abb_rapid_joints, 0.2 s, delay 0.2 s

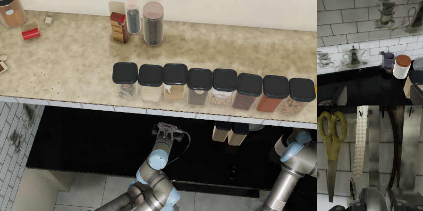R joints 76 -32 84 -230 -53 -1, 868 -228 442, 93 37 0, 37 -93 0, 29. L joints 55 -147 134 -126 -61 -22, 372 371 666, 83 1 -56, 1 -100 0, 87. Camera -325 240 2228, 45 12 -89, 27 -96 0
T_ROB_R: MoveAbsJ [76.0,-32.4,83.8,-229.7,-53.2,-1.4], vmax, fine, tool0;
T_ROB_R: g_MoveTo 29.1;
T_ROB_L: MoveAbsJ [55.3,-146.6,134.3,-126.5,-61.1,-22.2], vmax, fine, tool0;
T_ROB_L: g_MoveTo 86.9;

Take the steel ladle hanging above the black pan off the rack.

T_ROB_R: MoveAbsJ [79.5,-27.6,70.2,-221.0,-56.8,-1.2], vmax, fine, tool0;
T_ROB_L: g_MoveTo 87.6;
